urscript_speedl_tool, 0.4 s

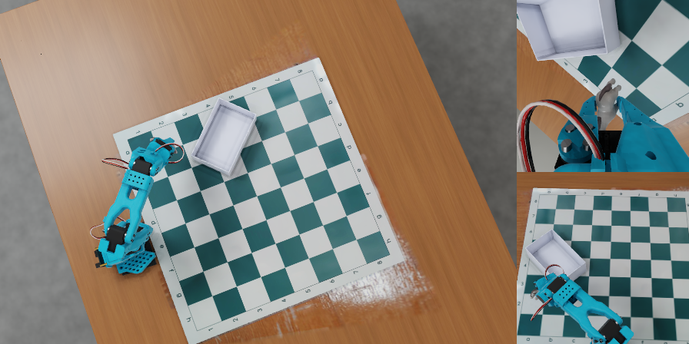R -185 1403 294, 17 89 42, -53 44 -72, 20. Camera 1498, 0 99 17, 100 0 0

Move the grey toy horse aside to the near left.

speedl(in_tool([-0.076, 0.050, 0.085, -0.03, -0.18, -0.35]), a=5)
rq_move(222)
